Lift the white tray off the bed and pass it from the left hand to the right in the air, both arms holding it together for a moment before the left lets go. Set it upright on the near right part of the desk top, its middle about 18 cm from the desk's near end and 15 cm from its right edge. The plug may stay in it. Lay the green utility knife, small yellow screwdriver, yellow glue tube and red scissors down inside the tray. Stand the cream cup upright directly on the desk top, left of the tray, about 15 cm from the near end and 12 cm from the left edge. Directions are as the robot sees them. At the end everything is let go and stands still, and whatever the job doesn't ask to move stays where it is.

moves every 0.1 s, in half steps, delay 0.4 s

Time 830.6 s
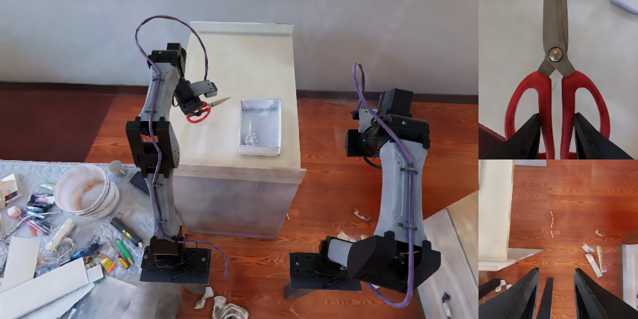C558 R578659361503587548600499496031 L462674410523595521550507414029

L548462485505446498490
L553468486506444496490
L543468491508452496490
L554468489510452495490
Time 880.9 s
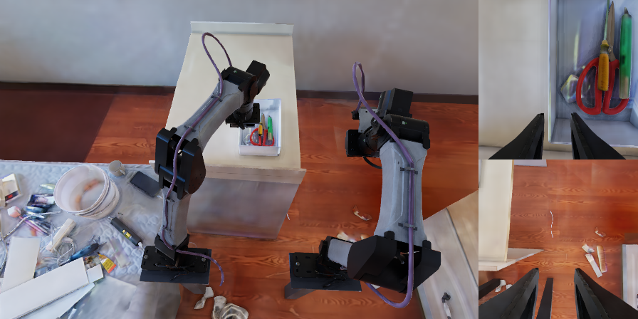C558 R578659361503587548600499496031 L497673392501596529600499501023

L427480454506484494500
L450482466506488494500
L451484464506488494500
L446486460504488493500
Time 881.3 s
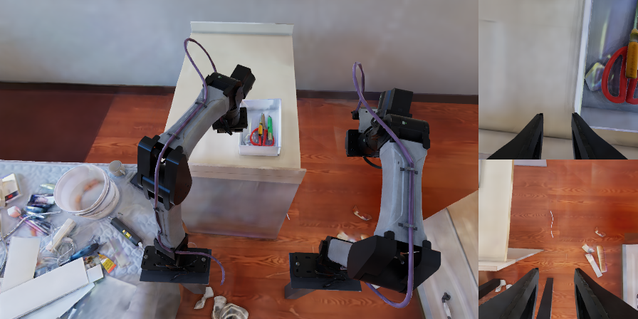C558 R578659361503587548600499496031 L486673386498596529600499508027

L428490450502486494500
L446486460504490495500
L451486458504492495500
L447492452499492496500
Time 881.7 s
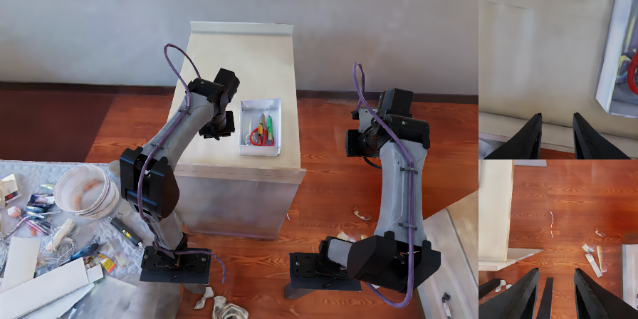C558 R578659361503587548600499496031 L476672380496596529599499515027

L431496443498488495500
L448494453500492494500
L454494450500494494505
L452496448498496493505
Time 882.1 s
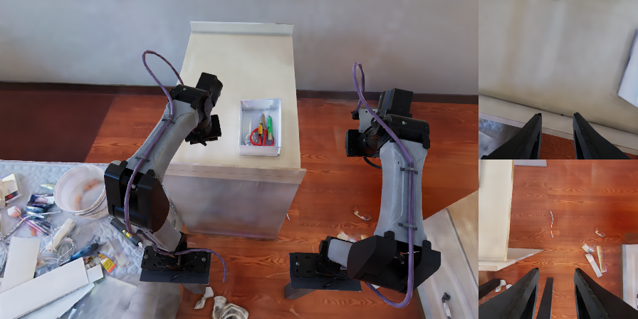C558 R578659361503587548600499496031 L466671375494595529598500522027

L438500441498492493500
L458498450498496493500
L461498448498496493500
L456500449498496493500
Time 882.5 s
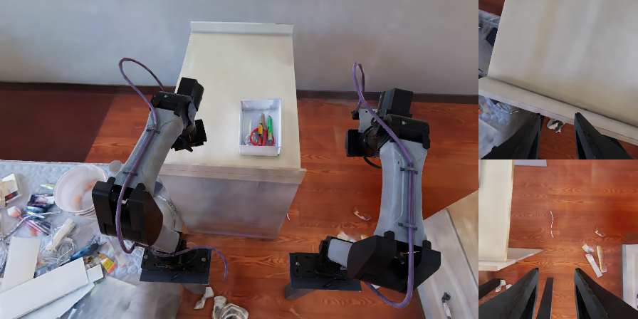C558 R578659361503587548600499496031 L455671370491595529596501528032

L440504441498492493500
L462500451498496493500
L467502453500500494500
L462506451499498491500
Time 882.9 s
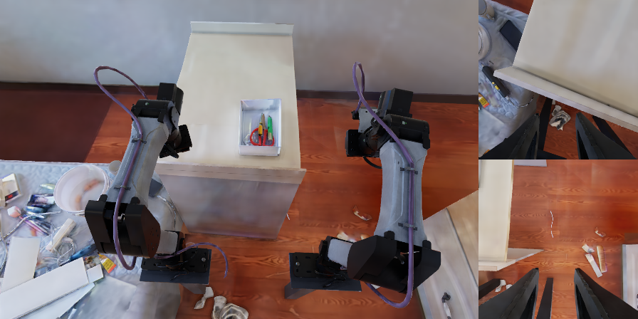C558 R578659361503587548600499496031 L445670363489596527594501535032

L456508449499496491500
L450510447501496492500
L456516449501498492500
L464518456501500492500
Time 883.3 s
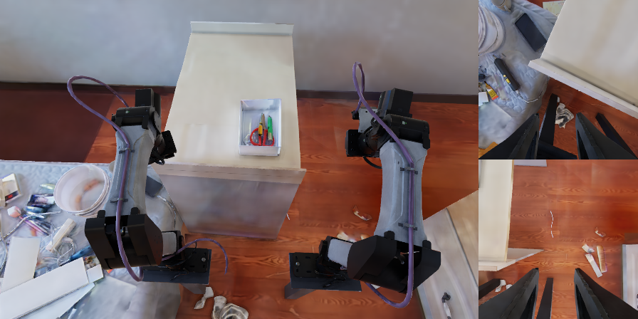C558 R578659361503587548600499496031 L435670357487596524591502540032

L465522461503500492505
L462526462504500493505
L465526467504500493500
L465532473506500496500
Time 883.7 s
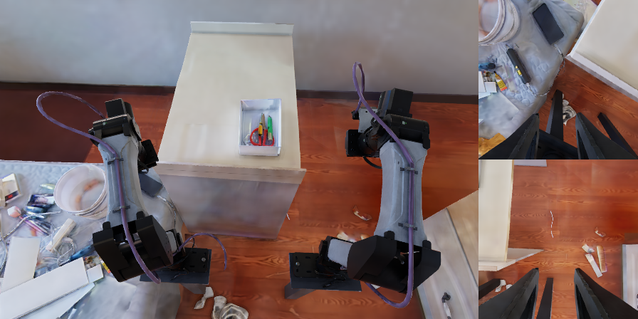C558 R578659361503587548600499496031 L423672349485597520588503548032

L463538477508500496500
L458548475508498494500
L457554477510498497500
L457560483510500497500
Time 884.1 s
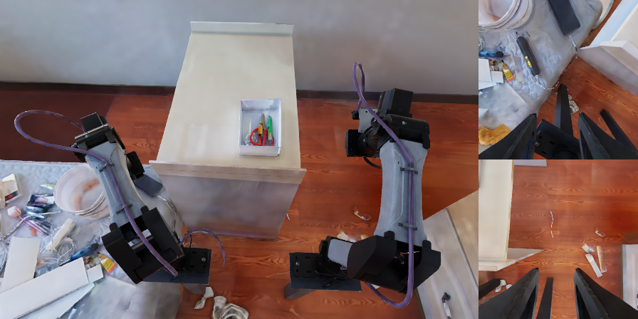C558 R578659361503587548600499496031 L414677341486598515585504552036

L458564488510500497500
L471544499511502498500
L472546501511502499500
L470552500513500500500
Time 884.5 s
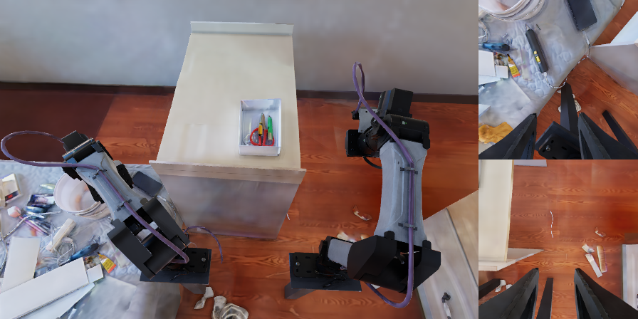C558 R578659361503587548600499496031 L406686334487598513582503558036

L465570492510496497500
L475552498510498497500
L472550501511500499500
L466552499512498502500
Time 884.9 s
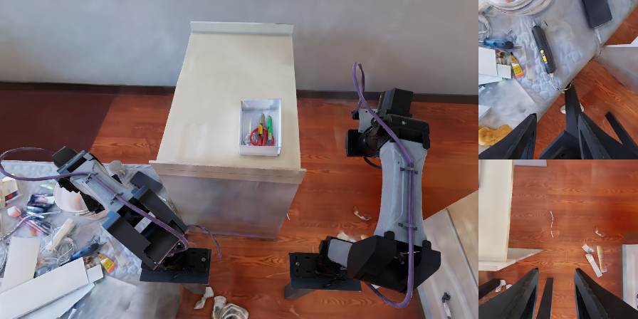C558 R578659361503587548600499496031 L400694331488599511580503559036

L461568491511494499500
L473552497511496499500
L470550500512498502500
L466552499511498504500
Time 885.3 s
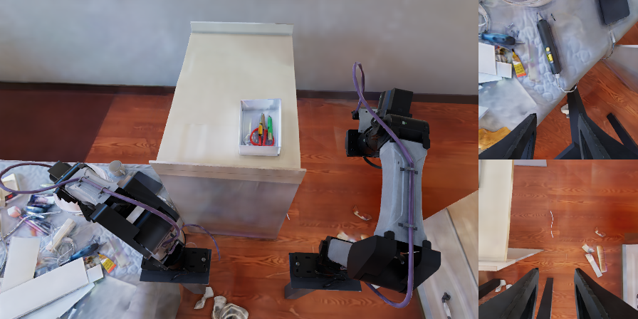C558 R578659361503587548600499496031 L394704327489599509578503562036

L461568491510494501500
L473552497511496499500
L469550498510496501500
L463550496511496504500
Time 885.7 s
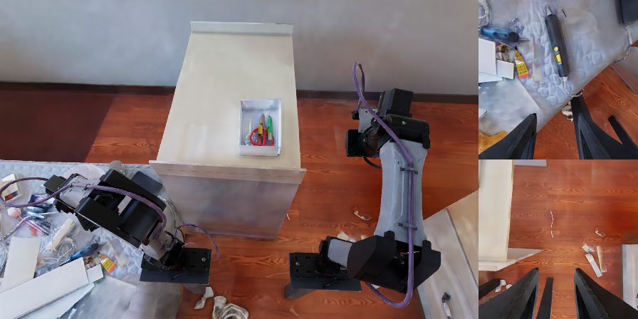C558 R578659361503587548600499496031 L389713324490599508576503565036

L459566490510494501500
L470548496510496501500
L465546498509496503500
L456546498511496506500
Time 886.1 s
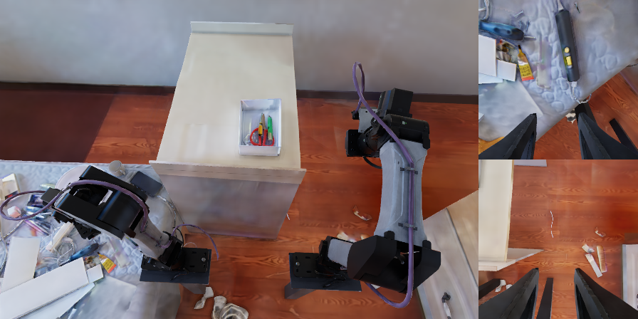C558 R578659361503587548600499496031 L384723320492599506573502568036

L448558491509494503500
L445564488509492505500
L442562491509492505500
L442560491508492507500
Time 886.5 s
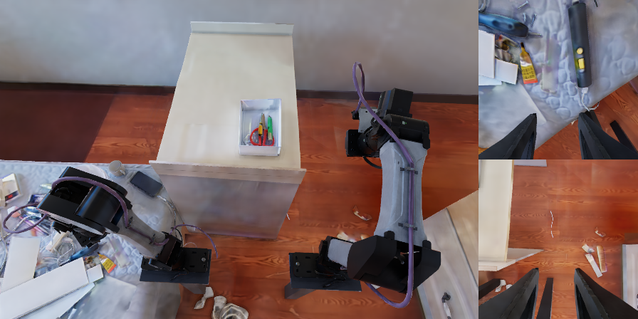C558 R578659361503587548600499496031 L379733316494600505571501571036

L443562489506492506500
L445562488506492506500
L449560487505494504500
L463540492505496504500
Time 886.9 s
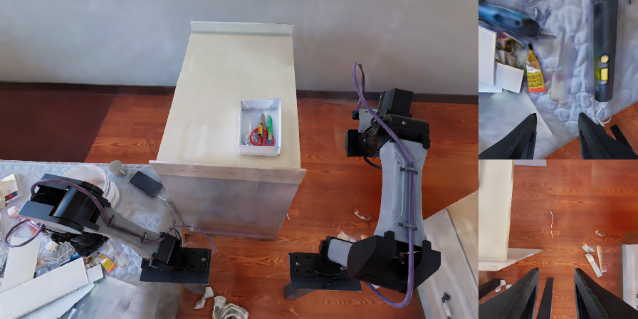C558 R578659361503587548600499496031 L373746312496600504567500574036

L473534497507498504500
L484532503507498504500
L488536504508498503500
L492534504506498502500
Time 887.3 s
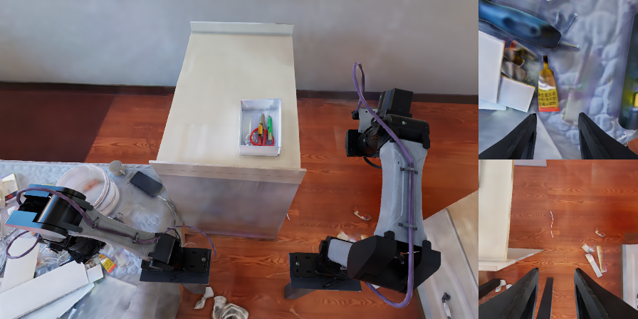C558 R578659361503587548600499496031 L365757309496600503564500577036

L490524505506498502500
L488516504507498504500
L490514505507498504500
L492514504508498503500
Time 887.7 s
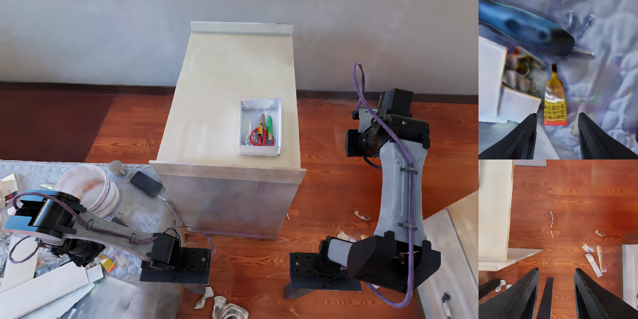C558 R578659361503587548600499496031 L364763308496600503564501577036

L496516505506498500500
L494516504506498500500
L498508506506498502500
L500504506506498502500
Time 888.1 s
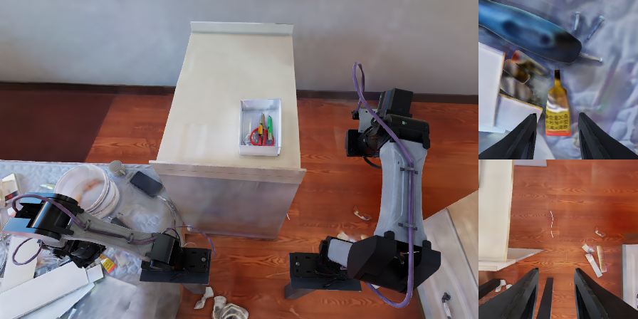C558 R578659361503587548600499496031 L363766308495600503563501577036

L501500504506498502500
L504498506506498500500
L506500506506498500500
L506500506507498498500
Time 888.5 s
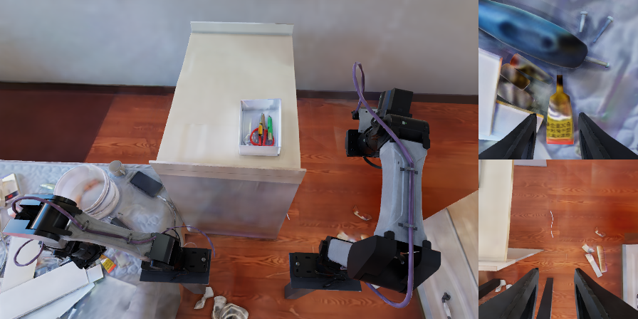C558 R578659361503587548600499496031 L362768308495600503563501577036

L507500504
L507500504
L508500507
L506500506
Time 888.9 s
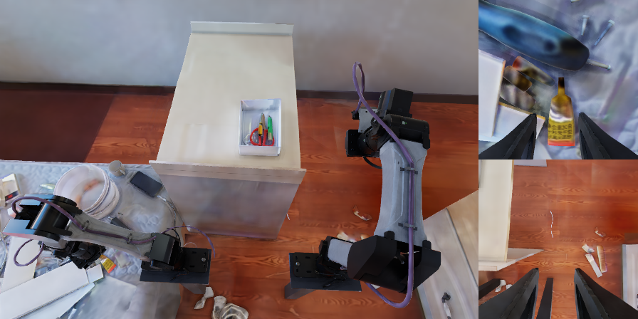C558 R578659361503587548600499496031 L361768308494600503563502578036

L504498506
hold
hold
hold
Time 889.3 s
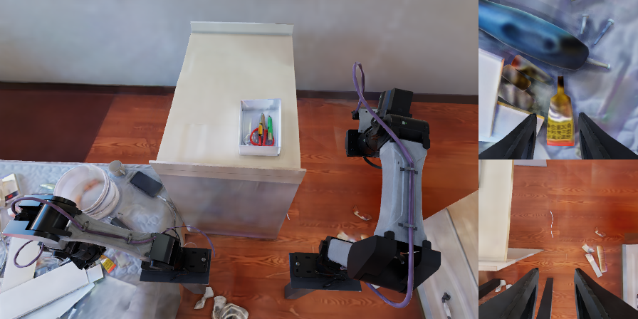C558 R578659361503587548600499496031 L362768308495600505563500578036

hold
L500506500
L503516499
L502524501
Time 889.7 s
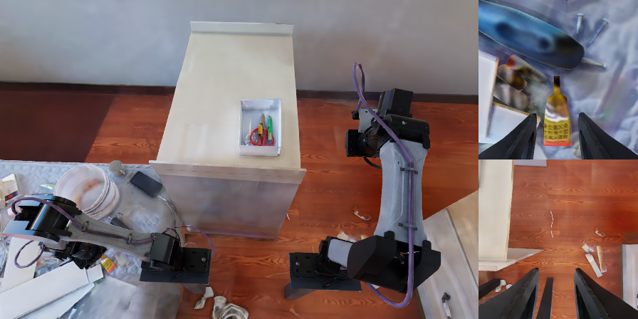C558 R578659361503587548600499496031 L362768308495600505563499578036

L503530499
L503526499
L496522501
L491520501
L491518501
L491518501
L489518502
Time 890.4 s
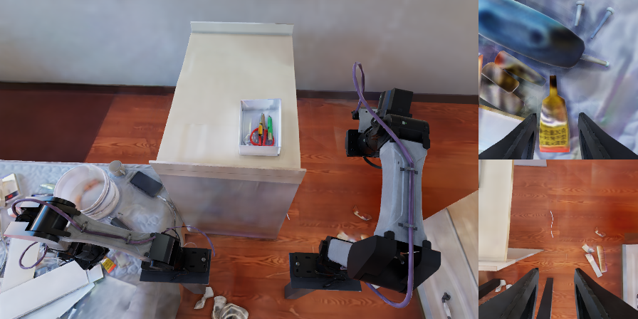C558 R578659361503587548600499496031 L364772308496600505563498578036

L487514502
L487510502
L489506501
L489506501
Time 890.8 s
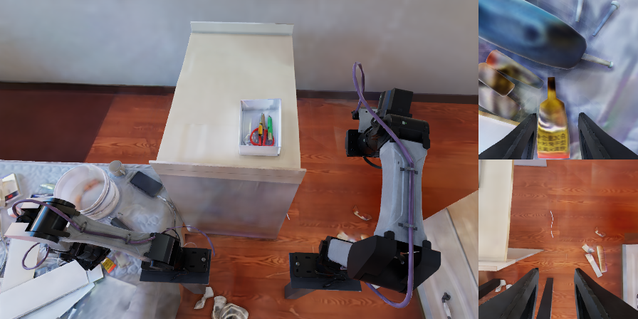C558 R578659361503587548600499496031 L364774308496600505563498578036

L491506501
L491506501
L494506500
L496504501
hold
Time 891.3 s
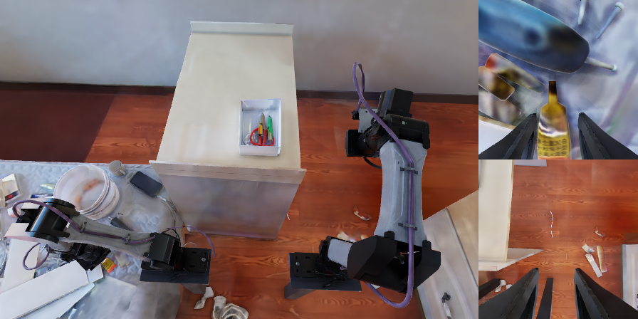C558 R578659361503587548600499496031 L364774308496600505563499578036

L498502499499502502463
L498502499499502502463
L500502500499502502476
L500502500499502502475
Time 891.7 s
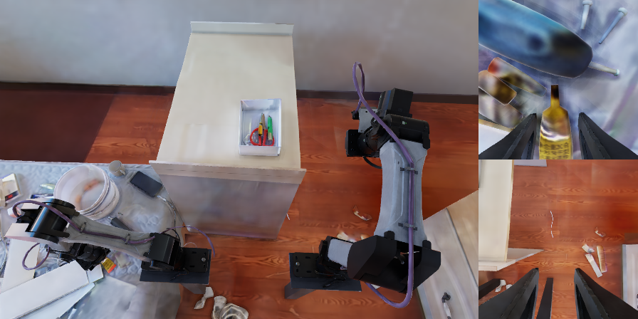C558 R578659361503587548600499496031 L363775308495600505563499578036

L500502500499502502475
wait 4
L503490499
L504478499
L506436500
L509394499
L514356507499504502490
L516340516499508504490
L546350526498512499490
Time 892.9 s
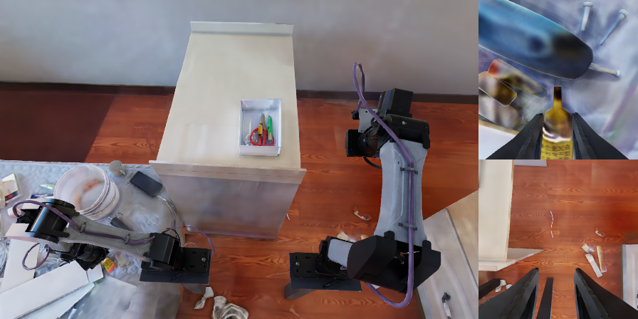C558 R578659361503587548600499496031 L364774308495600506563499578025

L577368535498518493490
L597380537498520489490
L599382538496518488490
L597380537497518490490
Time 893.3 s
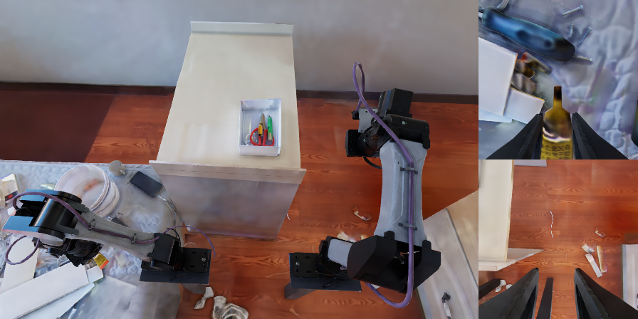C558 R578659361503587548600499496031 L363752310489599507564502577025

L598378535497518490490
L602382530495516490490
L602384529495516490490
L605386527494516487490
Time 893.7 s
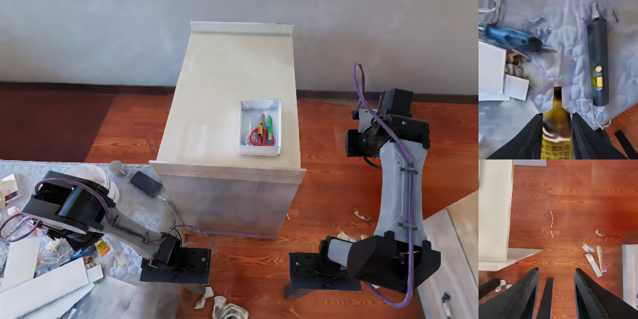C558 R578659361503587548600499496031 L374733319491599508573501569025

L599382525493516489490
L593376525494514492490
L593376525494514494490
L596378522494514494490
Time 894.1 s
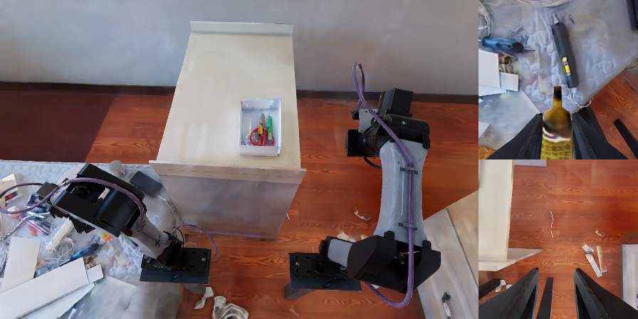C558 R578659361503587548600499496031 L386715327492599509580501560025

L599382521492514493490
L602392522494512494490
L605398525493512496490
L600418522495508496490
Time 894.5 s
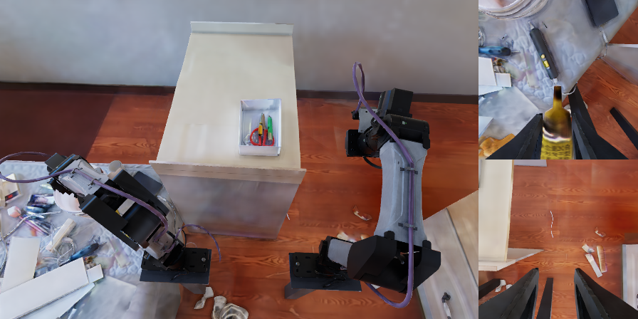C558 R578659361503587548600499496031 L397696336494599511587500550025

L589434518496506499490
L578448514498502499490
L573456516502502501490
L568458523504502501490
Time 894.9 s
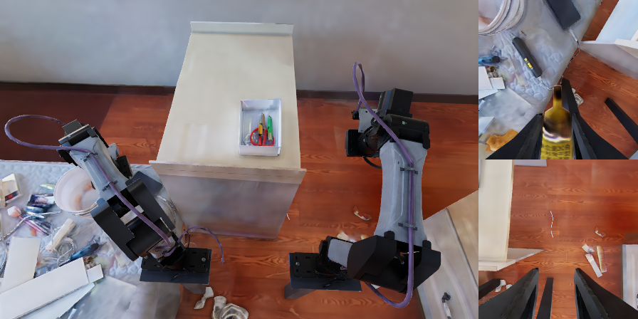C558 R578659361503587548600499496031 L412680346497599512592498539025

L565464526506502502490
L565470533506502502490
L564480537506502502490
L565486539508502503490
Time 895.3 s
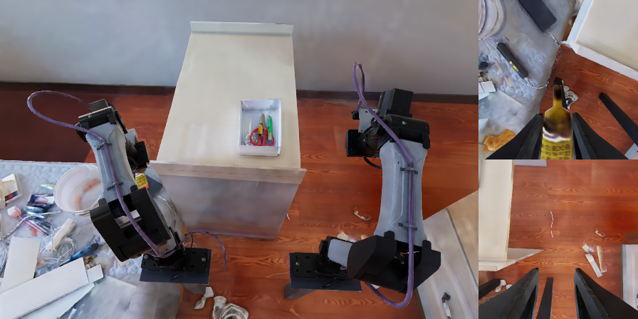C558 R578659361503587548600499496031 L425674352500599513594496533025

L538488526507498504490
L535484533511498506490
L540484543513498505490
L553484554515502505490
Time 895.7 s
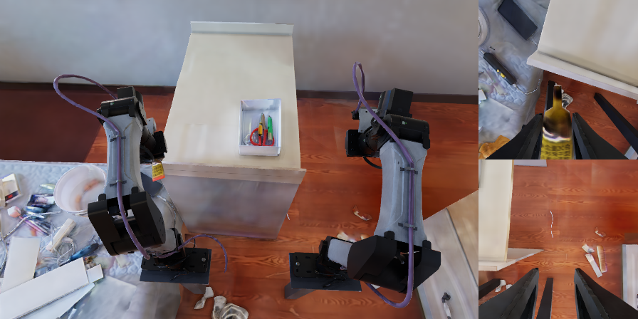C558 R578659361503587548600499496031 L437672359502599515596494527025

L541486541513502505490
L536484542513500505490
L540482545515500505490
L553482556516502503490
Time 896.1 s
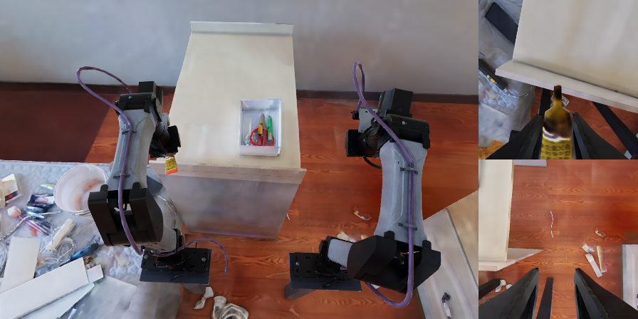C558 R578659361503587548600499496031 L447672365503598518597493523025

L540484543514502503490
L538484545514500503490
L543482548516502503490
L555480557518504504490
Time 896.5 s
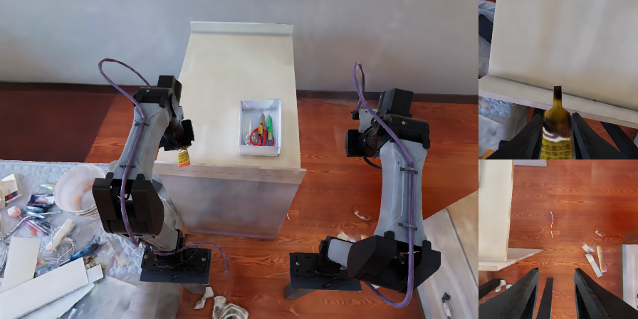C558 R578659361503587548600499496031 L455672372504598520598492519025

L542482544516504503490
L540482545516502503490
L543480548516502501490
L553480560518504502490
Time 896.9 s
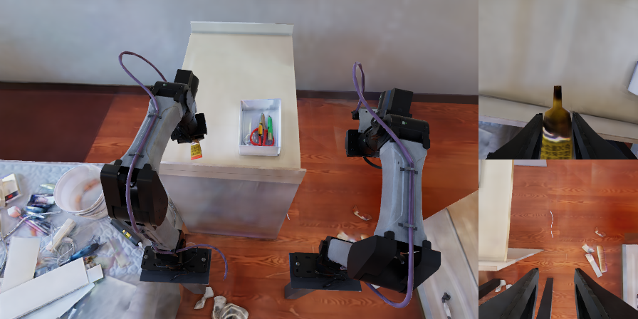C558 R578659361503587548600499496031 L464672379505597524598491516025

L541482546516504501490
L541482546515504501490
L544478551516504501490
L557476562518504502490
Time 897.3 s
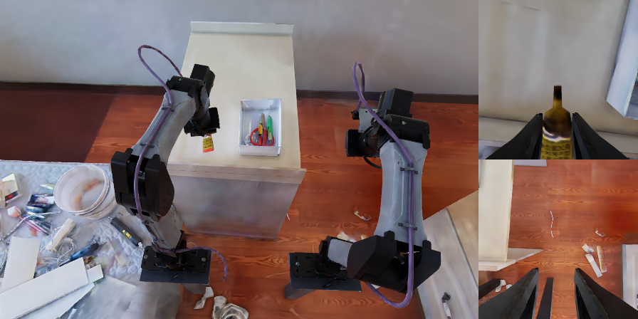C558 R578659361503587548600499496031 L473672386507596527599489512025

L541482546515504501490
L544482545515504501490
L545480547515504501490
L557476562517504499490
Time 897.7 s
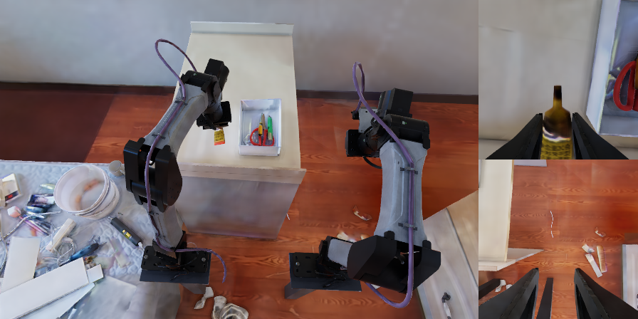C558 R578659361503587548600499496031 L482672394509595531599488507025

L542482544515504501490
L543484542515504501490
L544480545515504501490
L548476552515504499490
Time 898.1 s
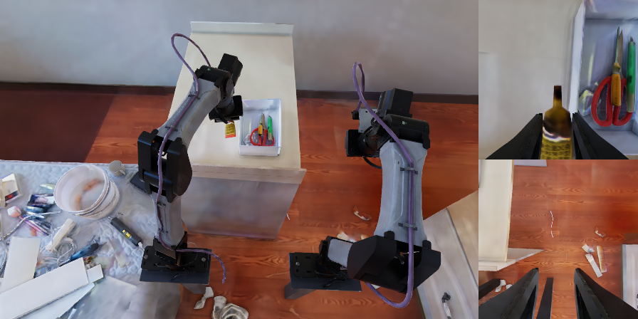C558 R578659361503587548600499496031 L491672401512593535599486503025

L550484553515504501490
L554490546512506502490
L547510541505506504490
L536530536499506508490
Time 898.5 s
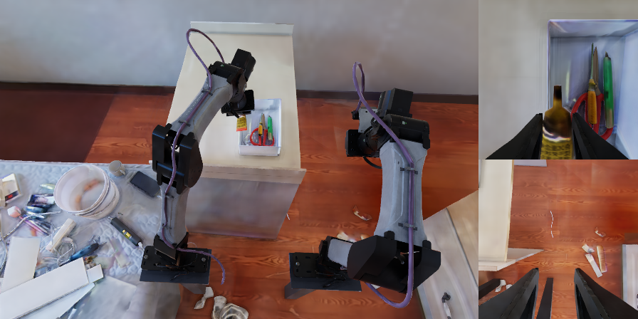C558 R578659361503587548600499496031 L500671409516591539599484499025

L511556518490504511490
L497564503485504514490
L487556494485504514490
L489526496492504510490
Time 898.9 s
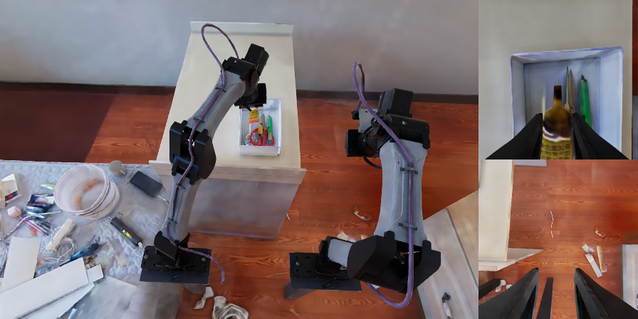C558 R578659361503587548600499496031 L511674417518589541598482494025

L488514498496504507490
L488510498498504506490
L488518498496504507490
L487524500495504509490
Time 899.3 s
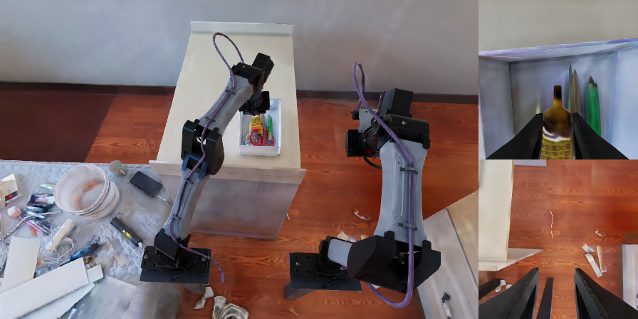C558 R578659361503587548600499496031 L511686417514594532599487495025

L487530500493504508490
L485534499492502510490
L484538497490502509490
L482542496490502511490
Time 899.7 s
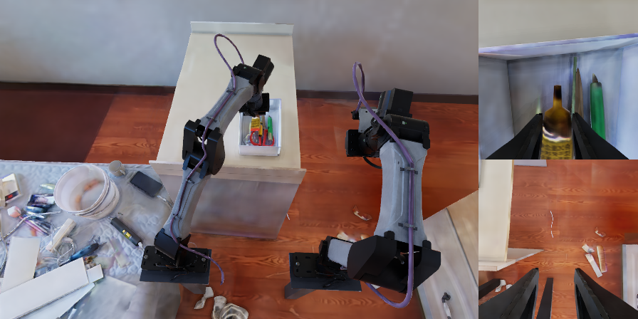C558 R578659361503587548600499496031 L511687417514594531599487494025

L485540495490504511490
L485536495492504510514
L486530493492502510508
L486528491492502510507
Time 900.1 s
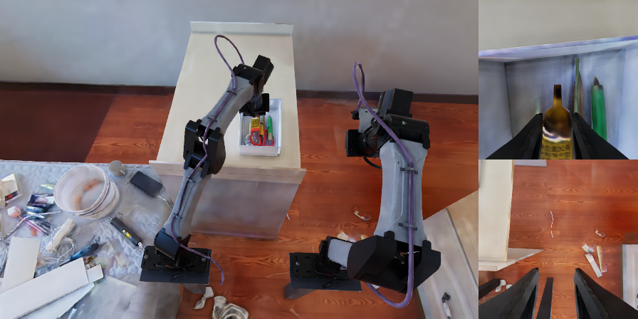C558 R578659361503587548600499496031 L511688418514594530599487494025

L486516493495502509500
L487504495498502506500
L488496498
L488496498
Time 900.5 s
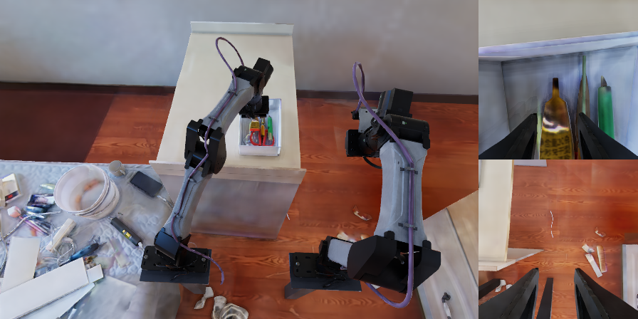C558 R578659361503587548600499496031 L511693417512595527599489494033

L488496498
L490494499
L494494500
L496490501
